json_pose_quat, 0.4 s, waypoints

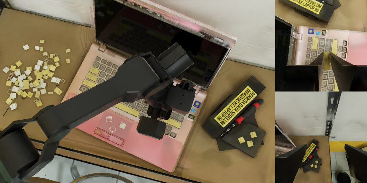R 356 -311 263, 74 1 -67, 0 -100 -1, 85. L 338 -33 64, 1 -37 -93, -100 9 -5, 12. Camera 127 -4 877, 27 7 -96, 25 -97 0
{"right": {"position": [0.356, -0.311, 0.263], "rotation": [0.005, -0.914, 0.003, -0.406], "gripper": 0.085}, "left": {"position": [0.338, -0.033, 0.064], "rotation": [0.123, 0.660, -0.727, 0.145], "gripper": 0.012}}

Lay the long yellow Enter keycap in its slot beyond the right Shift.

{"right": {"rotation": [0.006, -0.913, 0.003, -0.407]}, "left": {"position": [0.328, -0.067, 0.050], "rotation": [0.159, 0.618, -0.755, 0.151], "gripper": 0.008}}
